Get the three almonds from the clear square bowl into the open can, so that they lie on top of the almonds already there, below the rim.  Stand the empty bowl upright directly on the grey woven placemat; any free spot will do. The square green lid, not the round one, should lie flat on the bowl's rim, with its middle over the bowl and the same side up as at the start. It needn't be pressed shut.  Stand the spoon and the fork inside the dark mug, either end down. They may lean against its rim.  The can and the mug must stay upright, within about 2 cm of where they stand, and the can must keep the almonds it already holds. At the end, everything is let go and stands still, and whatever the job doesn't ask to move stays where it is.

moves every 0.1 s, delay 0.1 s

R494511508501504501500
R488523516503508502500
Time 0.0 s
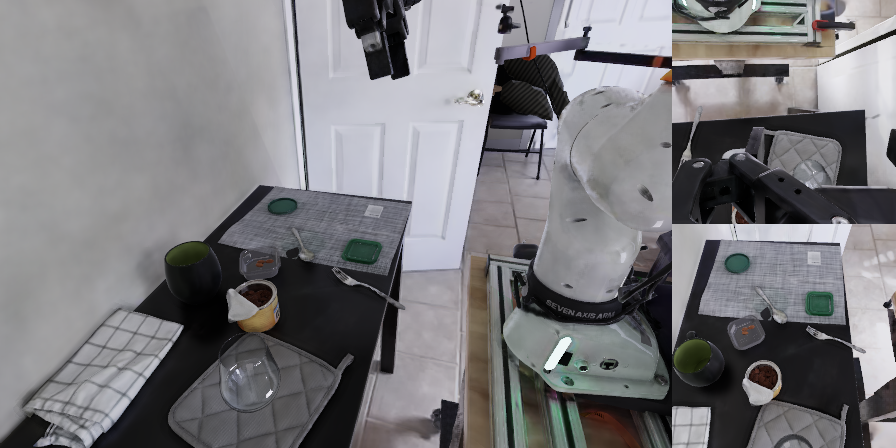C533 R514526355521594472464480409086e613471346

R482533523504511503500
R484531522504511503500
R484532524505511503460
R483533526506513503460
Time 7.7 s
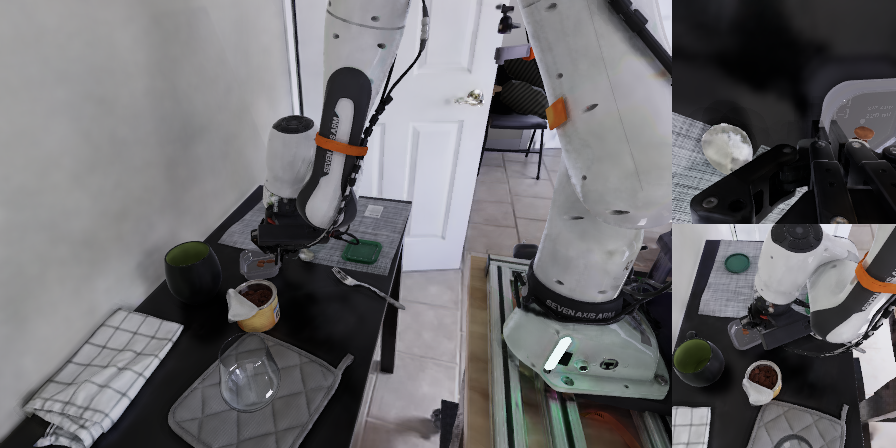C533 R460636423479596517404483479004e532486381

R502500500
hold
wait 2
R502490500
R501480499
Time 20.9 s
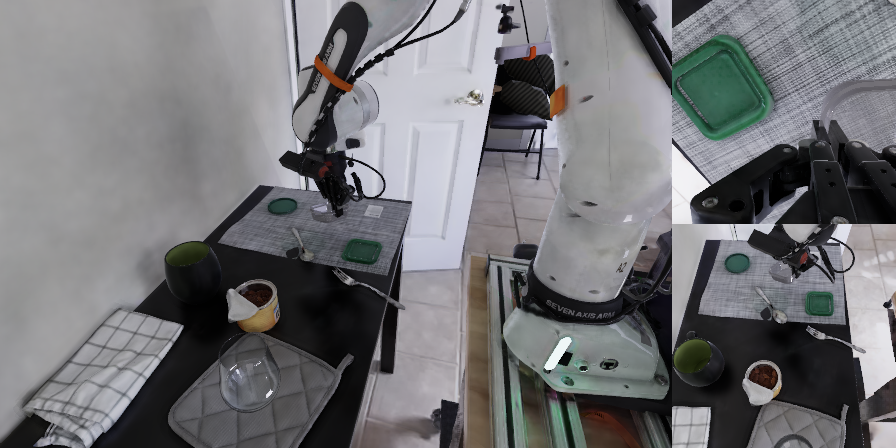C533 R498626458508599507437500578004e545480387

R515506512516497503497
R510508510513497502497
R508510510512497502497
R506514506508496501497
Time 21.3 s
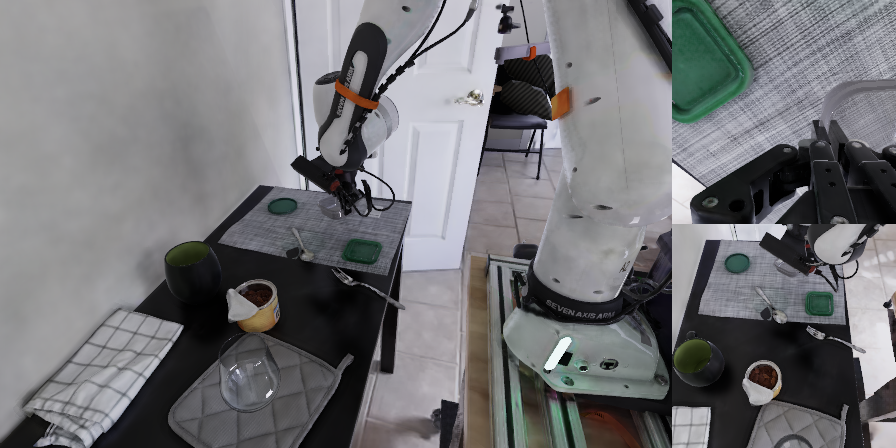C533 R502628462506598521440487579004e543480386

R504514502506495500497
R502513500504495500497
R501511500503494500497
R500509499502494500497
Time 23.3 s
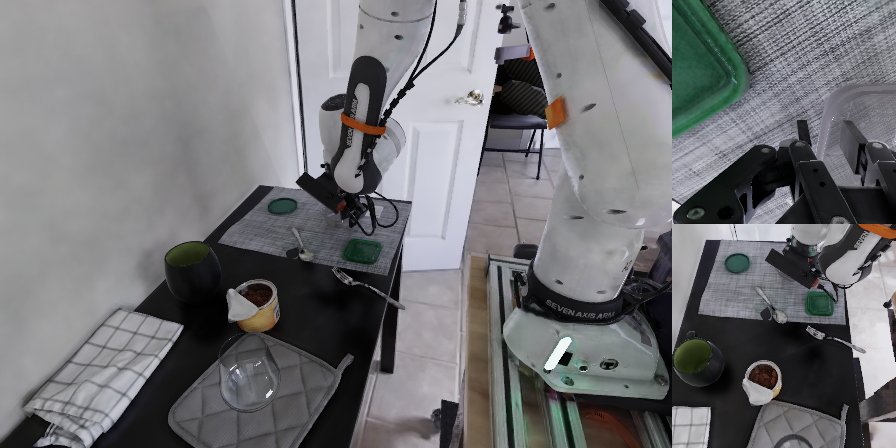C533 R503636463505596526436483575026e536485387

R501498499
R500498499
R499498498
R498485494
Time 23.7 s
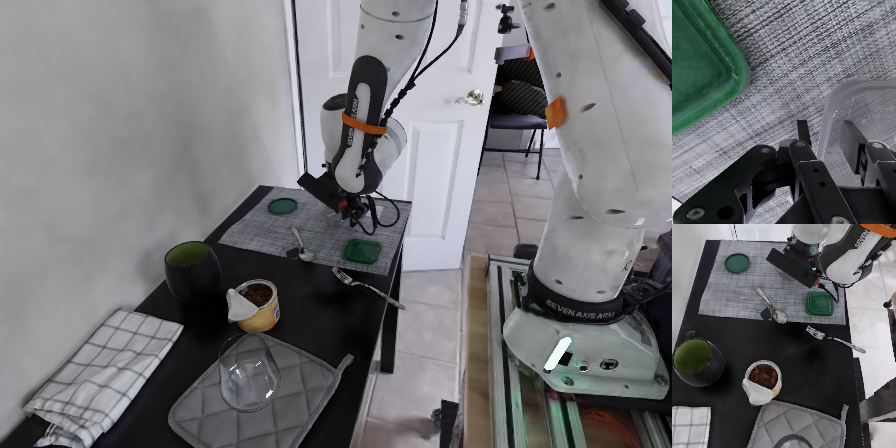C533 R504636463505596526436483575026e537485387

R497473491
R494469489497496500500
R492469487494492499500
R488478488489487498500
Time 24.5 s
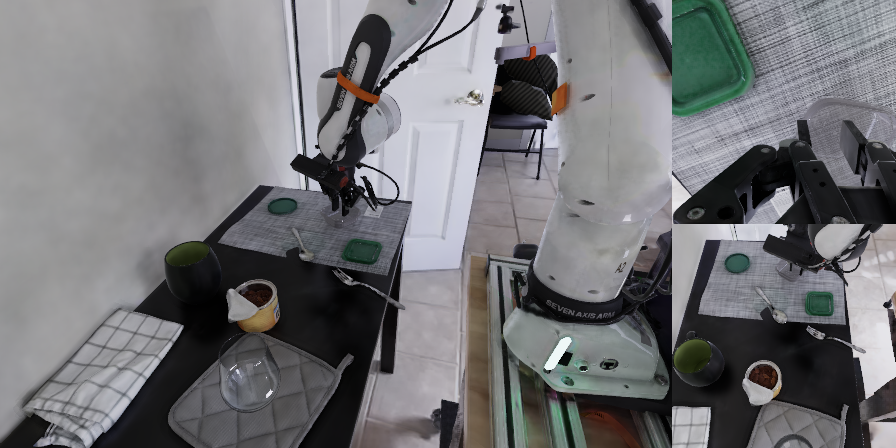C533 R497625459499599514423490563026e548478387

R475505498482479499500
R473508498482479500500
R472511498481479500500
R471513498481479500500
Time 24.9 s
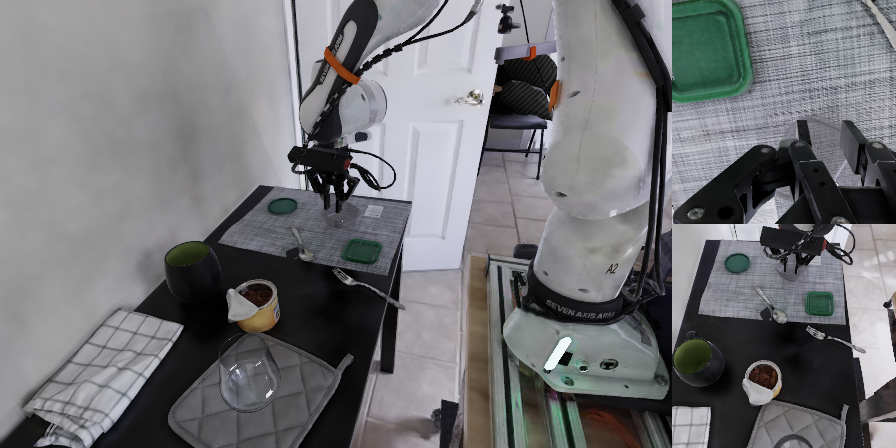C533 R492623458497600499411498545026e550480392

R470513498481479500500
R469513498481479500500
R469513498480479500500
R469513498480480500500
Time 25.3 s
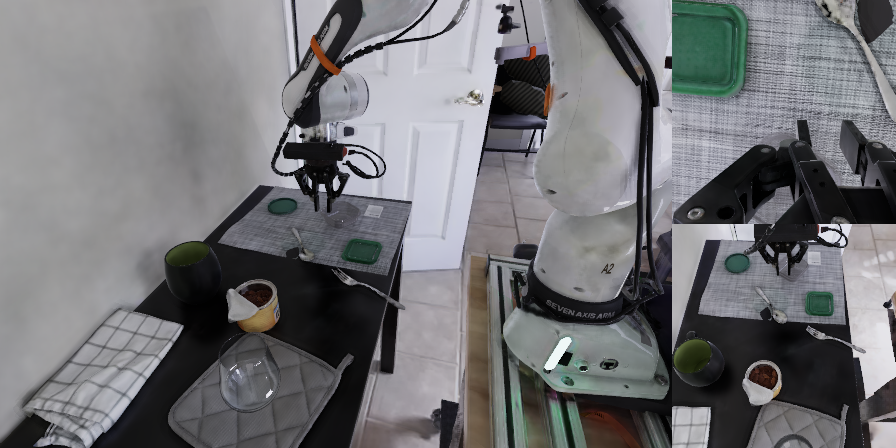C533 R486623457499598482403503523026e548485398

R469513498480480500500
R469514499480480500500
R469514498480480500500
R470514499481481500500
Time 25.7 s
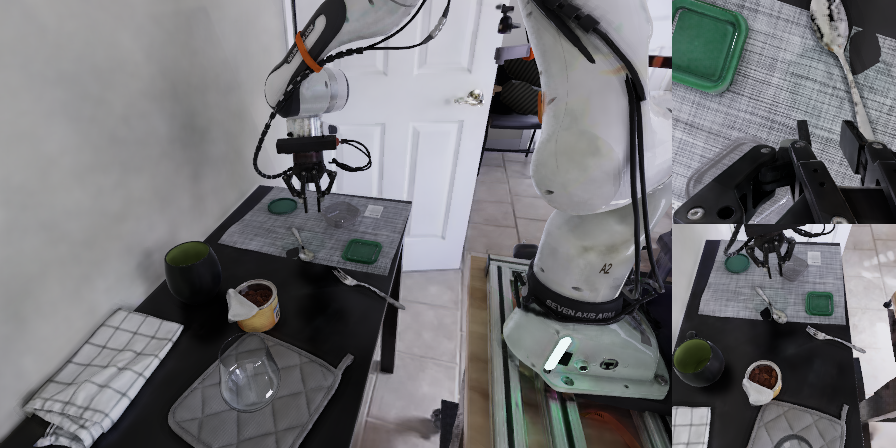C533 R480623456505594467400505500026e545493405

R473514500483483499500
R477514501485485499500
R484514502490490498500
R487514502491492498500
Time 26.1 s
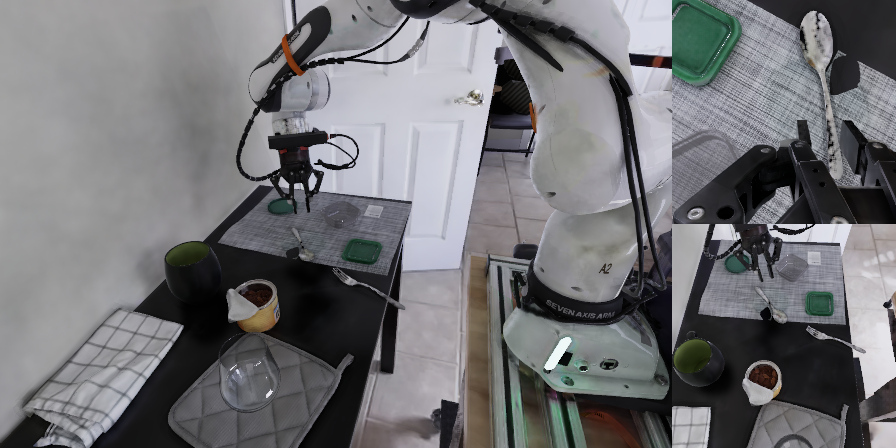C533 R473623455510588454402501482026e540503412

R490513501492491497500
R489512500492490497500
R489512500492490496500
R490513500493491496500
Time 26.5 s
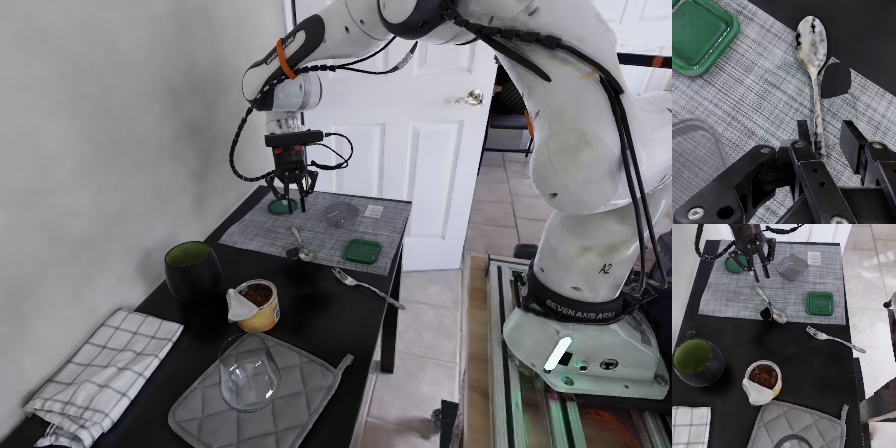C533 R470623455513584448404498472026e538511415

R492515500496494496500
R495515500498497496500
R497514499499498496500
R500512498499498495500
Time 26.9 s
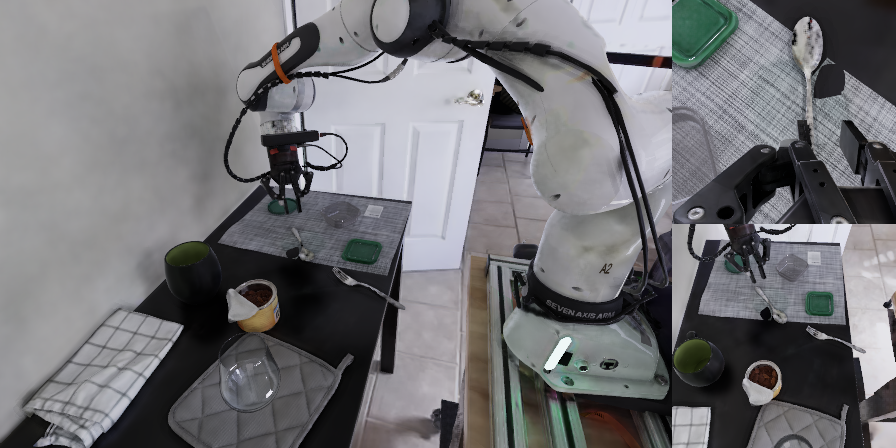C533 R468624456515583446405496469026e536517416

R500511498499499495500
R499510499500499496500
R498508501
R499503502
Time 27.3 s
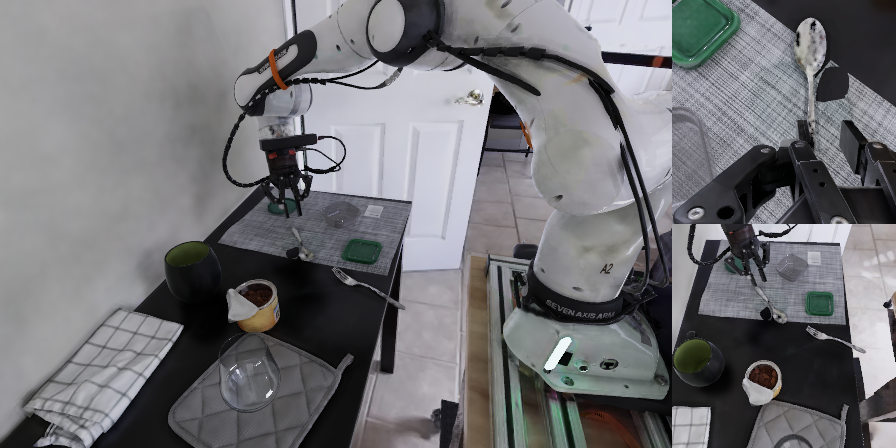C533 R468627454518581445406498466026e534520417

R500499503
R501497502
R501497501
R501498500
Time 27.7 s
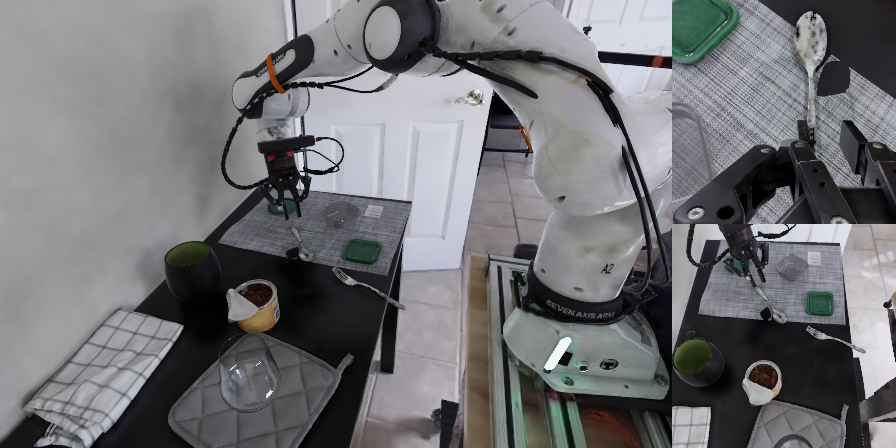C533 R468627455519582445406500467026e533522417

R501499498
R501499498
R501499498
R501499498
R501499498
R501499498
R503508495
R504518492
R505524488
R504527488
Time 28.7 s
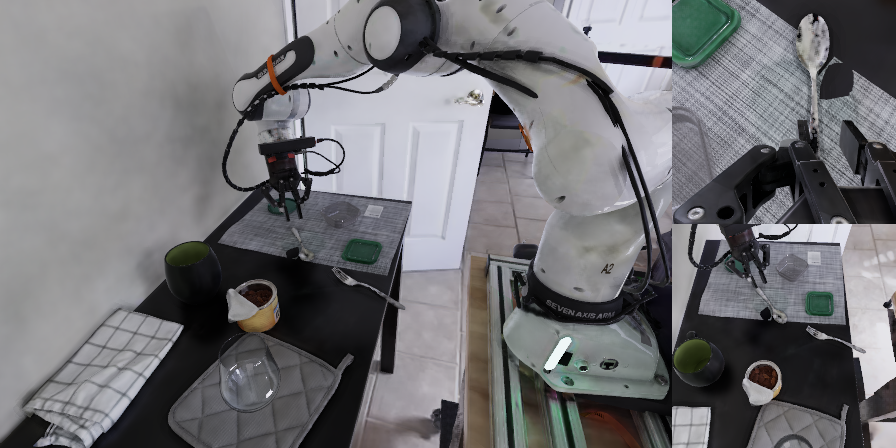C533 R469628454520581445406501467026e533522417

R503527488
R503526488
R501518492
R500511496
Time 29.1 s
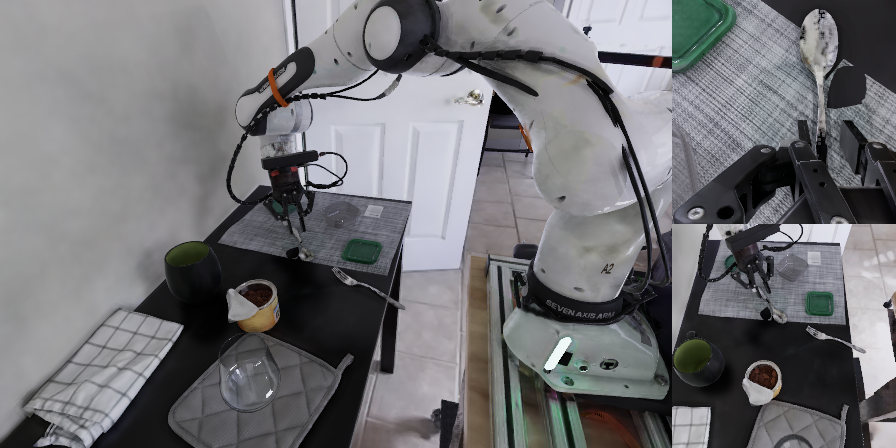C533 R470636450521581444406501467026e533522416

R499504500
R498501502
R497501502502500502474
R497501502502500503474
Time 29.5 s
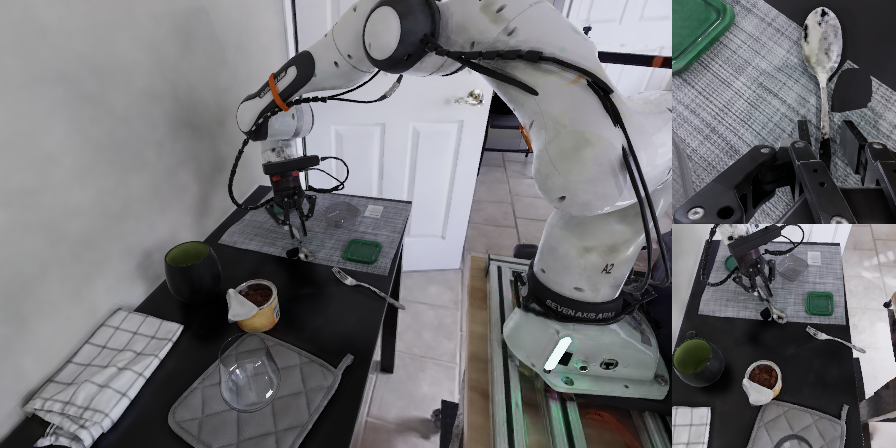C533 R471637449520581445406501467023e533522416

R498501501501500502477
R499500500500500502487
R499500499500500501492
R499500499499500501492
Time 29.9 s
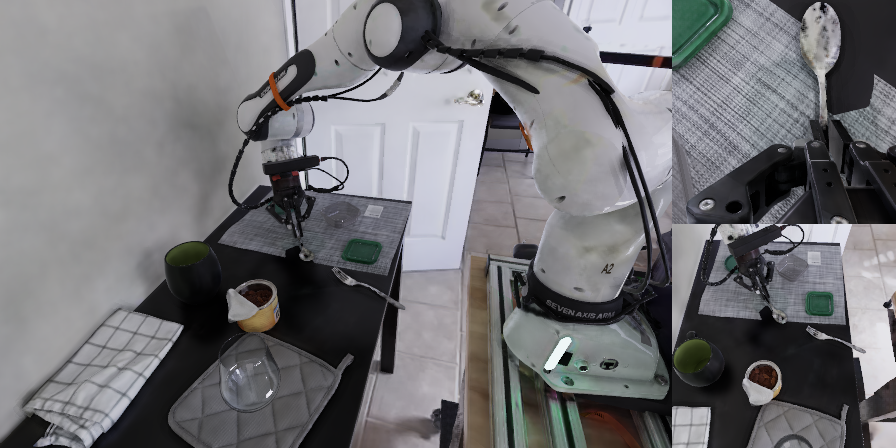C533 R470638449520582446406501467009e533521416

R499500499499500501492
hold
hold
hold
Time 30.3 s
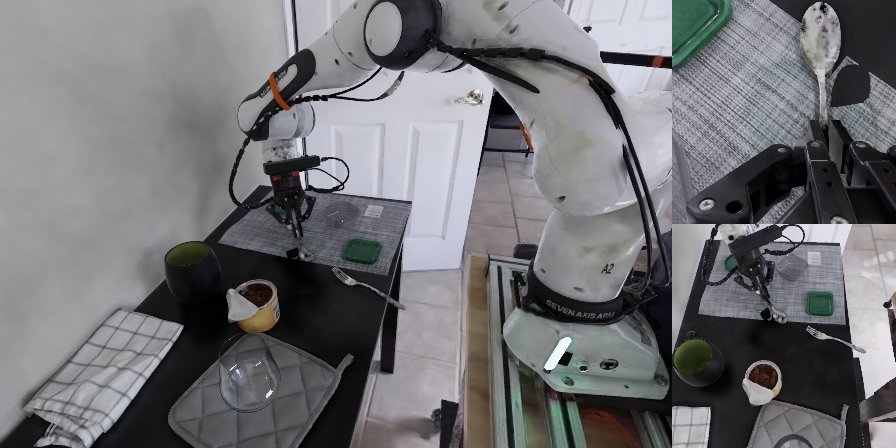C533 R470638449519582445406500467009e533520416

hold
R499488500
R499475500
R500463500
R502455499
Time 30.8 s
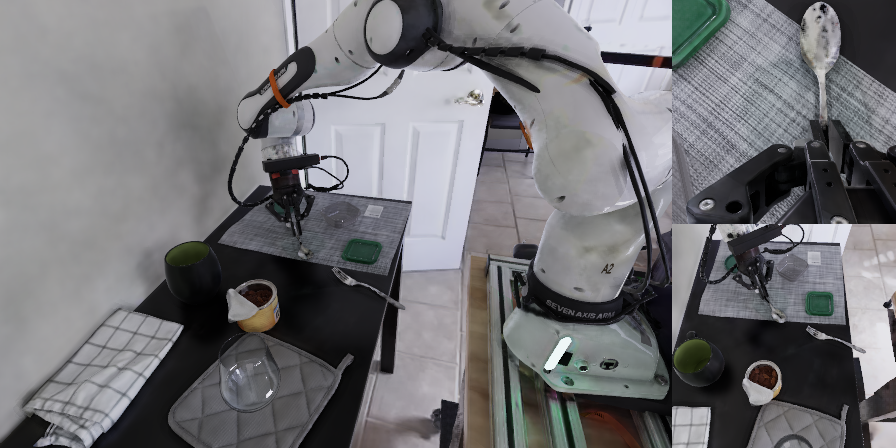C533 R469635450518582446405499468009e534519416

R504464497
R505476496
R506489495
R506497495
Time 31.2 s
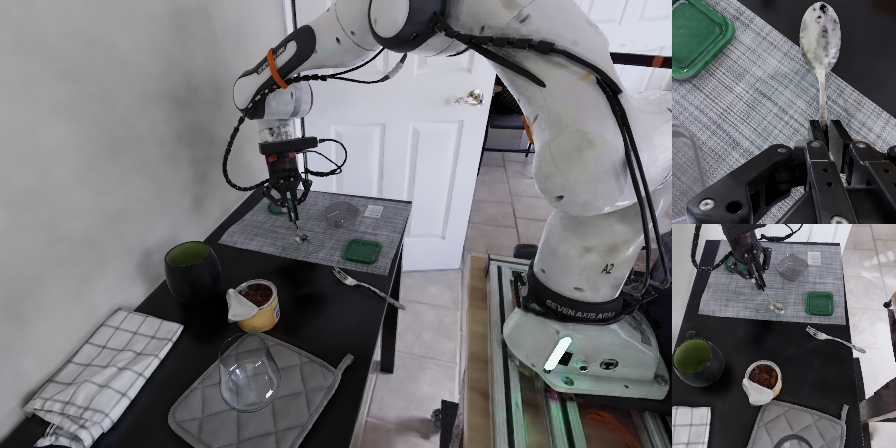C533 R469625450517583447406499467009e535514414

R506499495498500498492
R505498497
R504497498
R502497499
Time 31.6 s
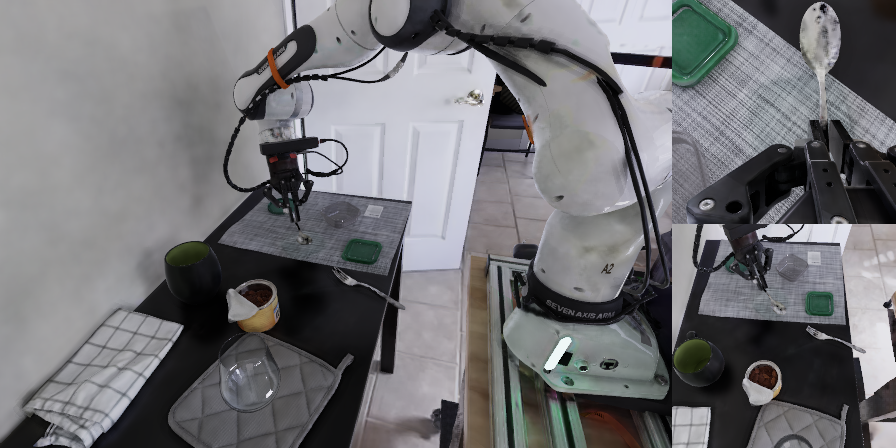C533 R470626449518582446406499467009e535513414

R501498500
R500498501
R500498501
hold
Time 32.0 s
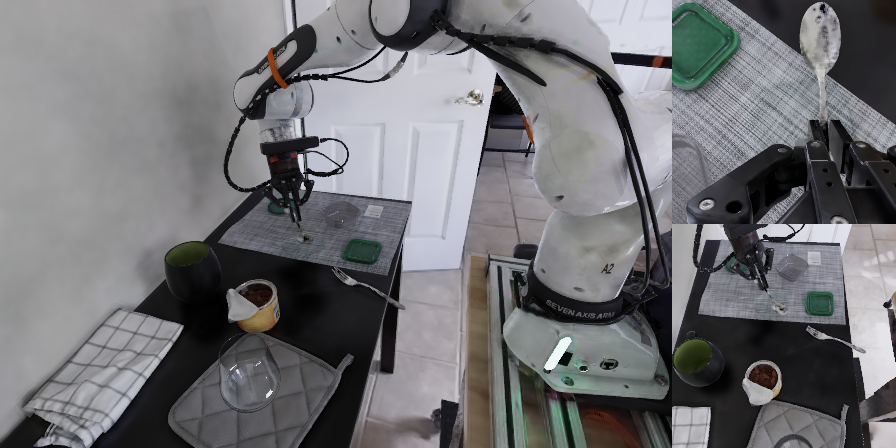C533 R470625449519582445406500467009e535513414

hold
hold
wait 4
R487491490508500503492
R476481481515499506492
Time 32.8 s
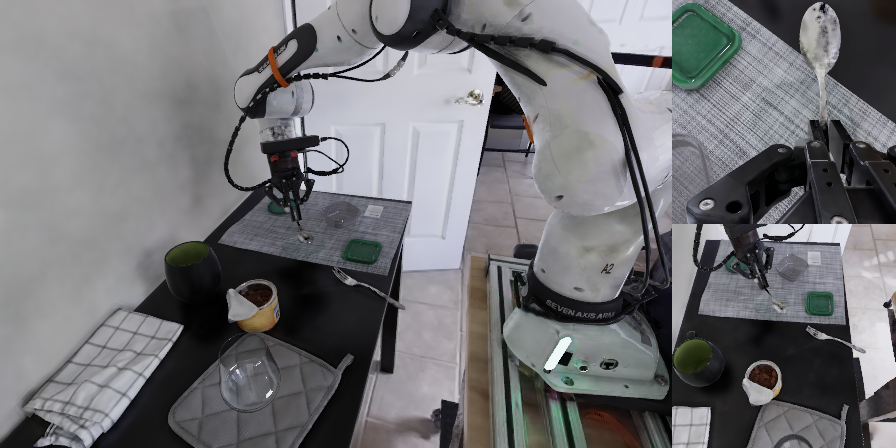C533 R470625449519582446406499467009e535512413

R467472472522498509492
R466465465526497509492
R470463462528497509492
R475464464529497509492
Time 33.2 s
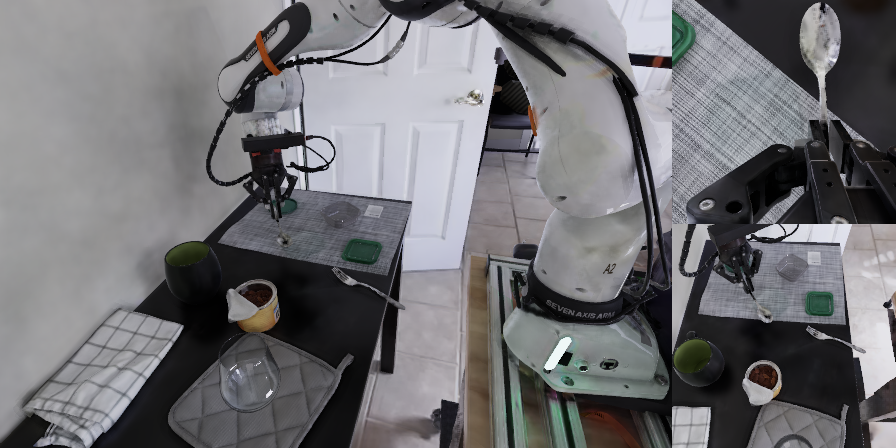C533 R457618443511591460406496467009e536501405

R478466466529497509492
R479468469529496510492
R477468470529496510492
R475467471529497511492
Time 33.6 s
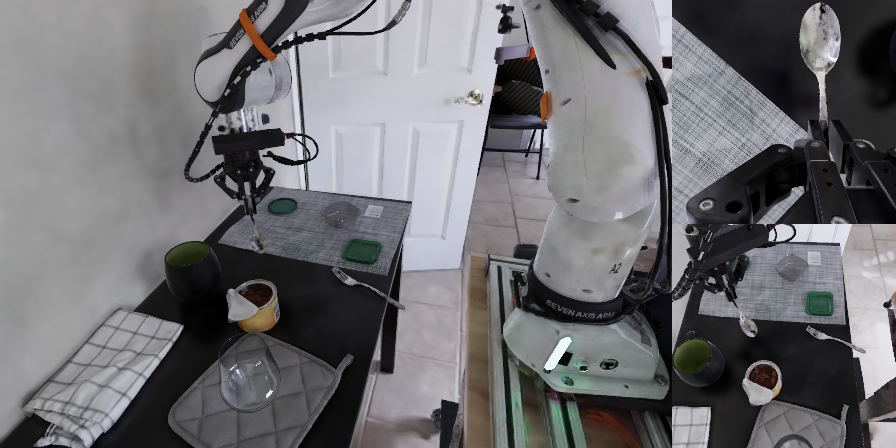C533 R446607432502599486407497464009e538486390

R473466472529497511492
R471465472528497511492
R470465472528496512492
R468465471527496512492
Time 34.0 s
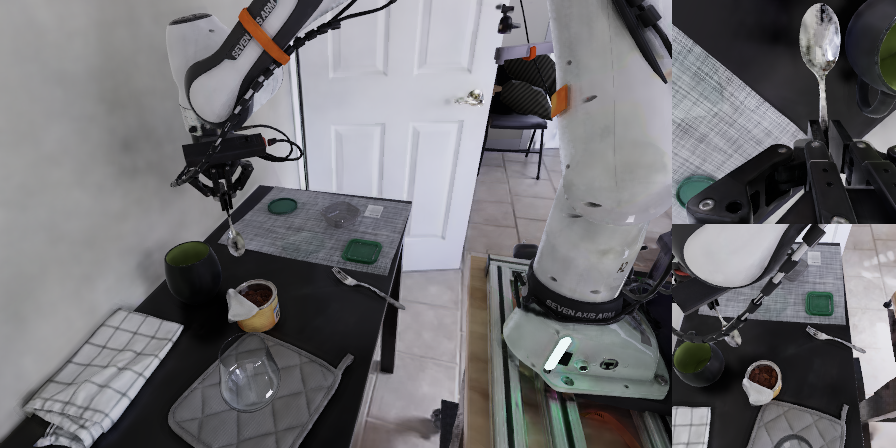C533 R437598423493599513408499462009e540479378

R466465471527496512492
R464464470526496512492
R463465470526495513492
R462466470525495513492
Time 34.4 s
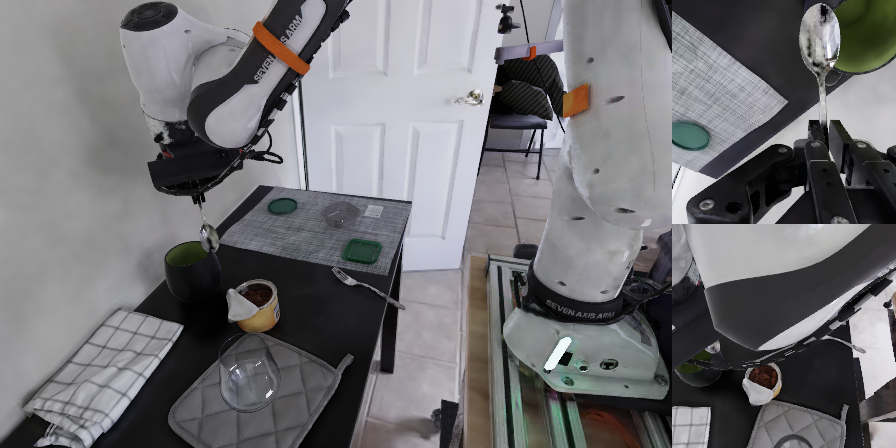C533 R427588414483590539408500460009e541476369

R469477477520496510492
R476487484515497507492
R484499494510497503492
R488508501507497502492
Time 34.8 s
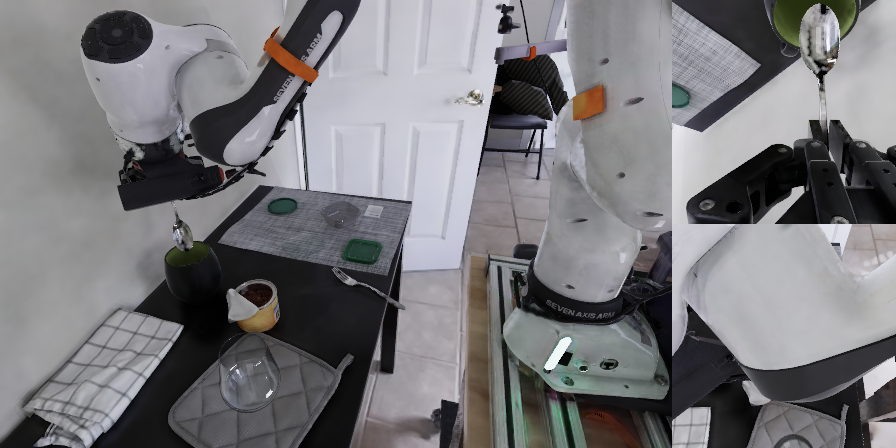C533 R419581405474580554409499458009e541475363

R490523503504498500492
R490535502503498500492
R489544500502497500492
R487548498502496501492
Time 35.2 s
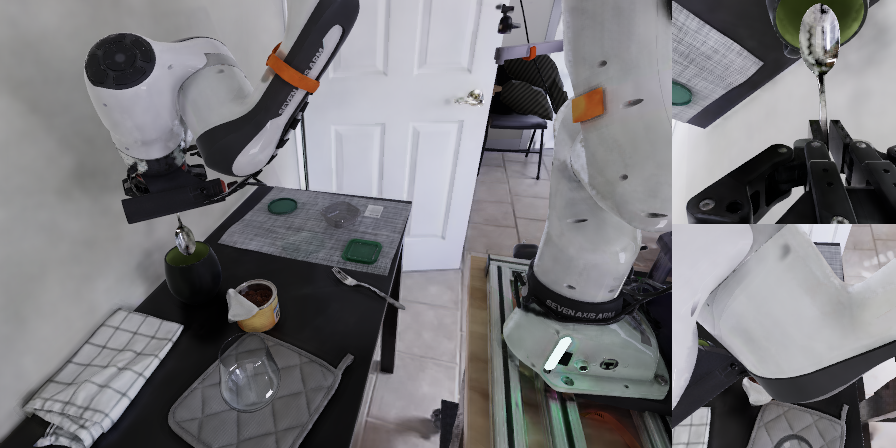C533 R420588407475578558408500460009e537477363

R486546497502495501492
R485541497501495501492
R485534496501495501492
R484522496501495501492
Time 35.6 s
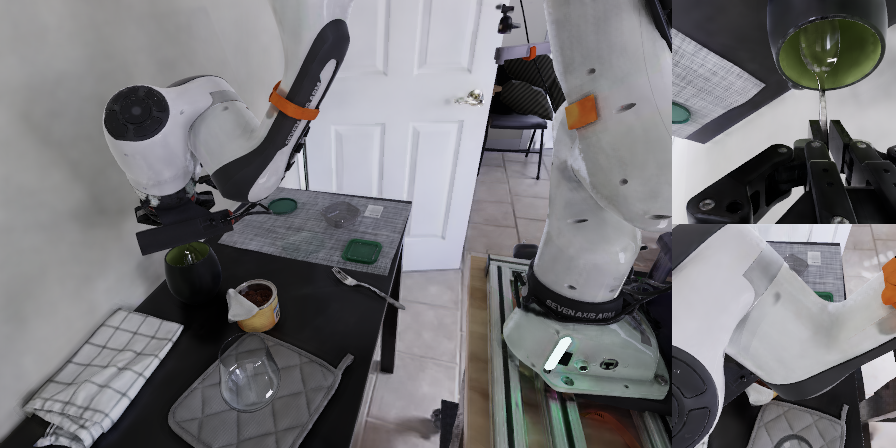C533 R421599407475578558408501460009e532481364

R485518496501495501492
R485515496501495502492
R486515496501495502492
R487516496501495501492
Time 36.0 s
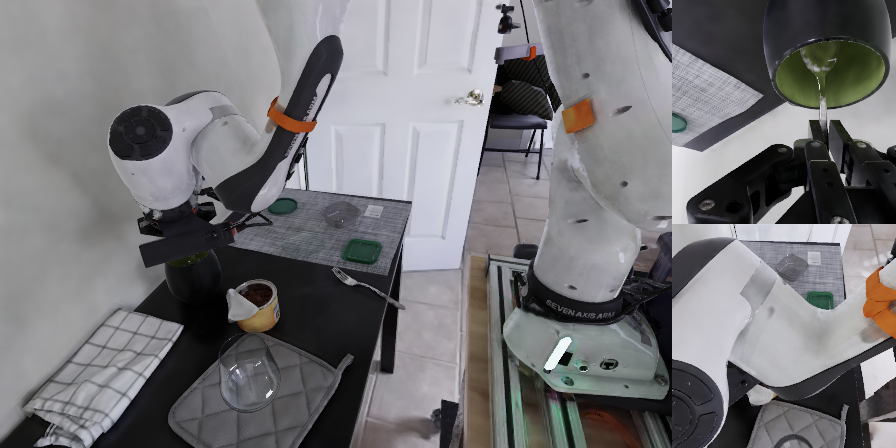C533 R420604407475578558408501460009e529483365

R487516496501495501492
R487515496501495501492
R487515496501495501492
R487513496501495501492
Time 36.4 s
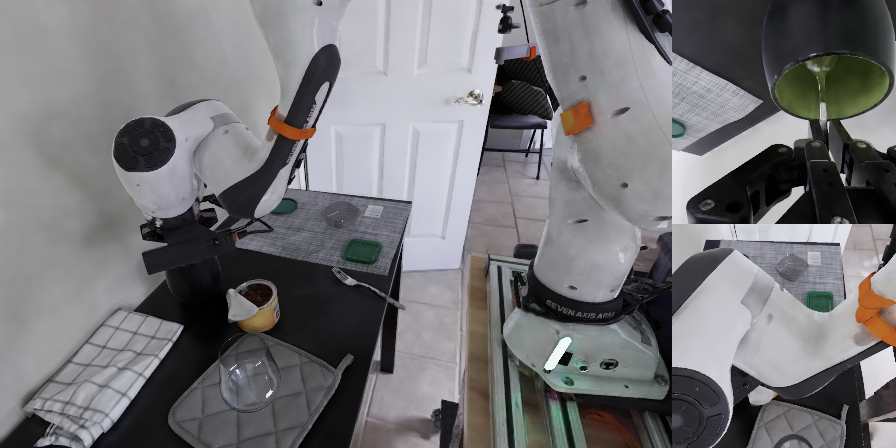C533 R420607407475577558408501460009e528485365

R487510495501495501492
R487507495501495501492
R487505495501495501492
R488505496501495501492
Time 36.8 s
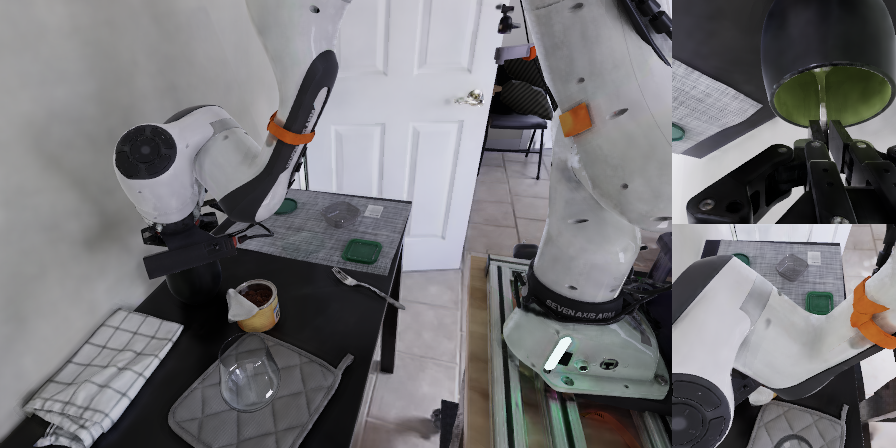C533 R420609407475577558408501460009e526486365

R488505496501495501492
R490505497500496501492
R493504498
R496502499
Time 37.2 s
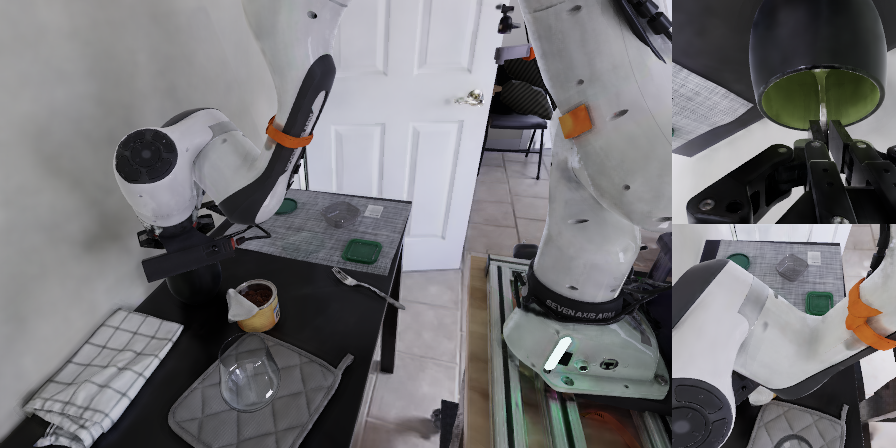C533 R417610406472577558410500457009e525487364

hold
hold
hold
R502499500
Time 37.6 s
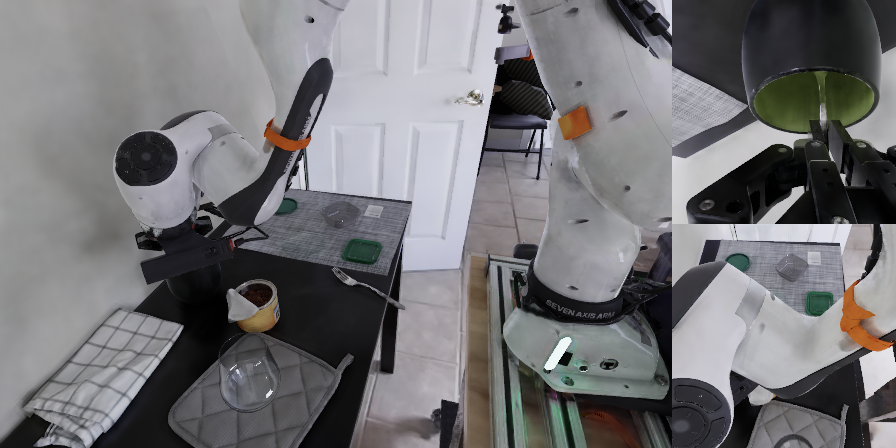C533 R416610406472577557410500456009e525487364

R502499500
R502499500
R502499500
R502499500
R502499500
R502499500
R502499500500500500517
R502499500500500500517
R502499499500500500517
R502499499500500500508
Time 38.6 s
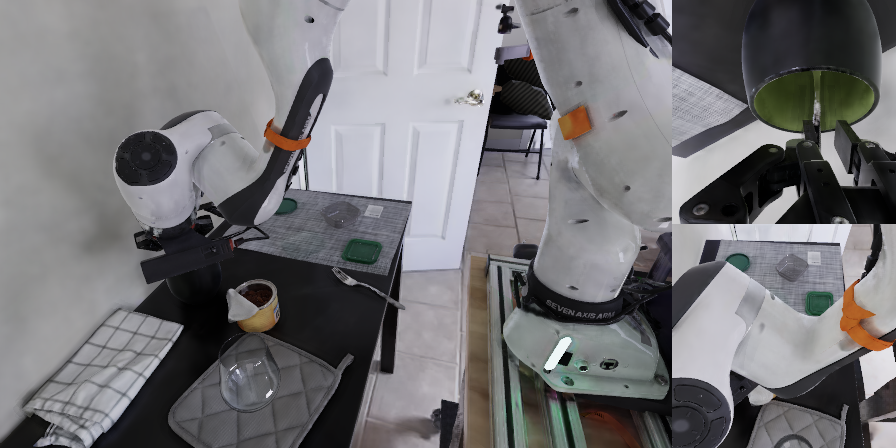C533 R416610406472577557410500456026e525487364

R502499499
R502499499
R502499499
hold
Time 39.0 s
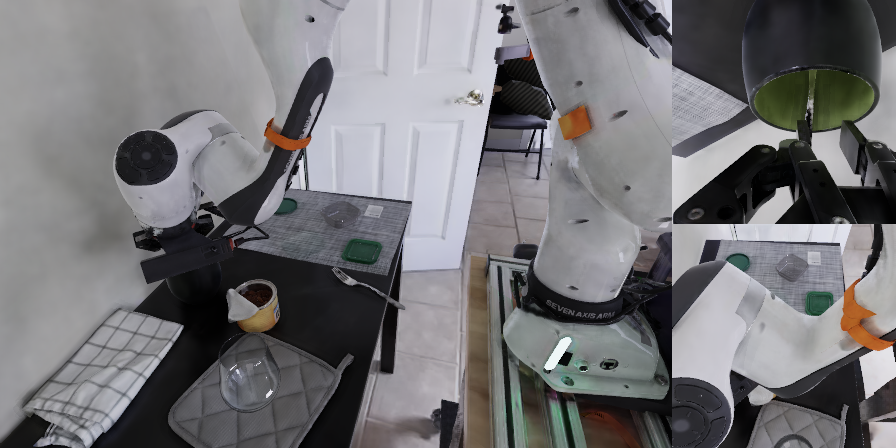C533 R417610406472577557410500456026e525487364

hold
hold
hold
R504485490
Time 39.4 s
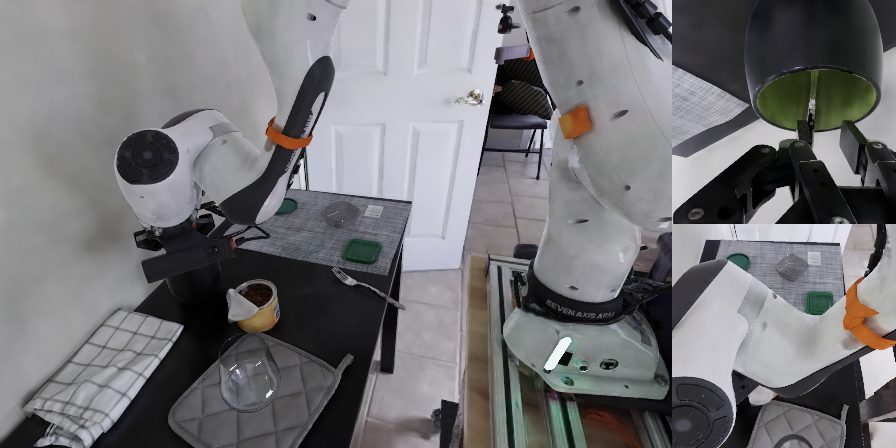C533 R417610406472577557410500456026e526486364

R509469480
R517462476498500498500
R526460475496500495500
R539476485492498490500
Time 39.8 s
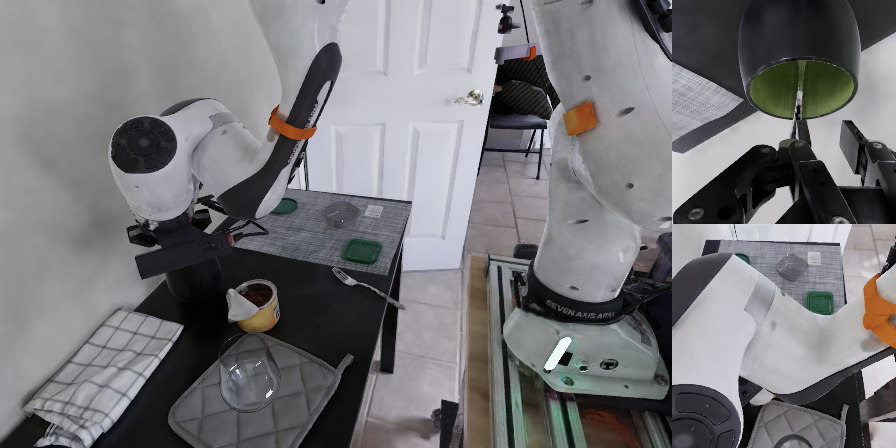C533 R417603401470577556411498455026e529483363

R548492494488497485500
R554508503484495482500
R554516508481494482500
R539514506485495487500
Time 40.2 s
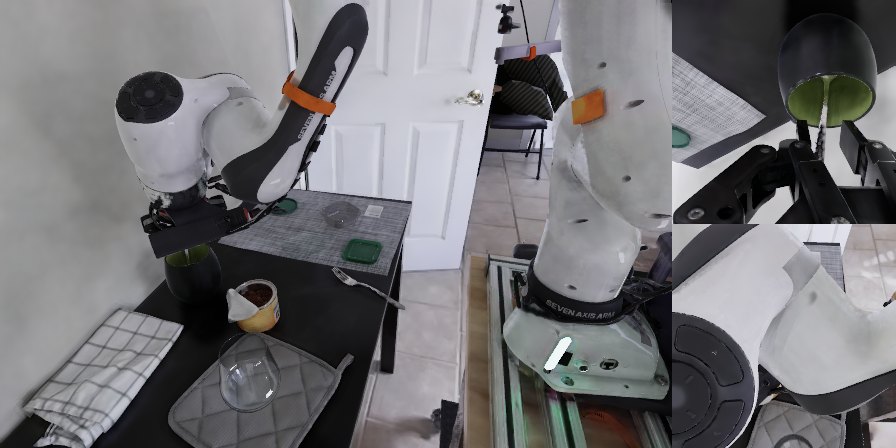C533 R429600398479586546412503453026e538477363

R537514505484494487500
R538515501483493486500
R529512498485494489500
R532512501484494488500
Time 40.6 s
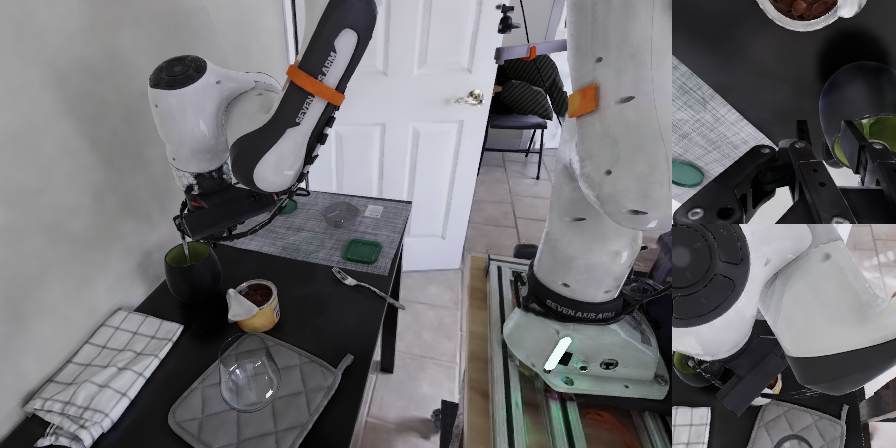C533 R442605401490595530415507448026e542475367

R537513502483494487500
R531510501486495488500
R534511502485495487500
R538512500483494486500
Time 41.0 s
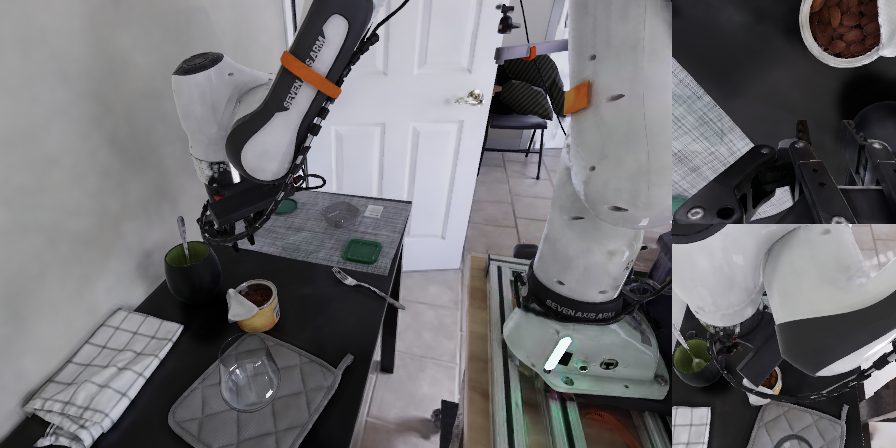C533 R452609403499599517418509444026e544474370

R530509498485495488500
R532511499483494488500
R535513499481494486500
R527511497484495489500
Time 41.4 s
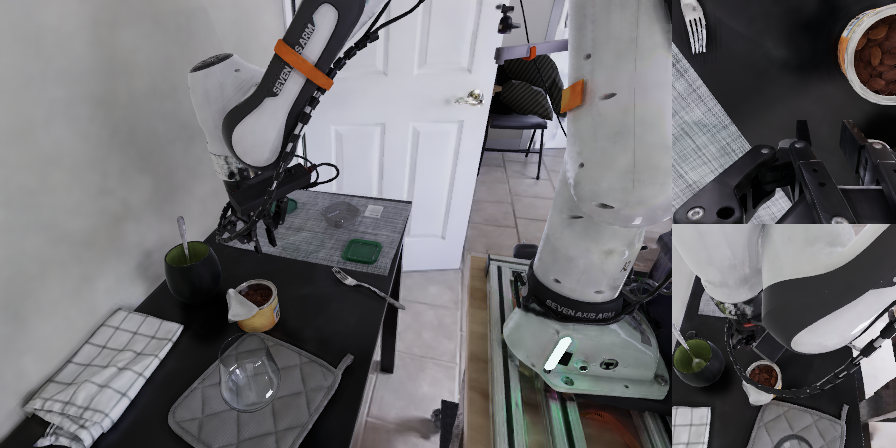C533 R463613403511599504422511439026e545474373

R528514499482495488500
R529516499480494487500
R520513498482495489500
R521515500481495489500
